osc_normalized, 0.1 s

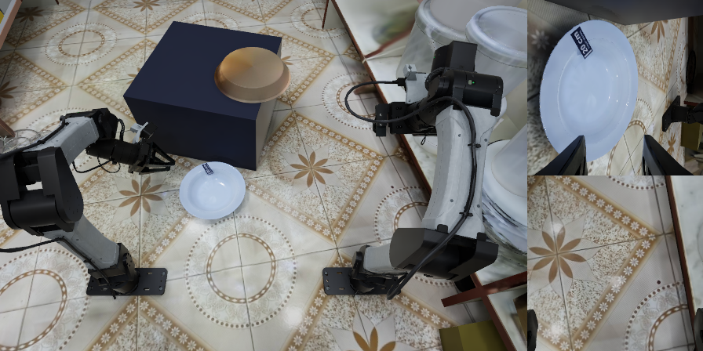R 277 -356 309, 50 0 -87, 1 -100 0, 98. L 285 217 139, 7 -81 -58, -11 -58 80, 36. Camera -179 -40 829, 53 -1 -85, -1 -100 1

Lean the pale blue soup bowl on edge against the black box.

[0.000, 0.000, 0.000, 0.000, 0.000, 0.000, -1.00, -0.014, 0.006, -0.056, -0.015, 0.032, -0.010, 0.25]
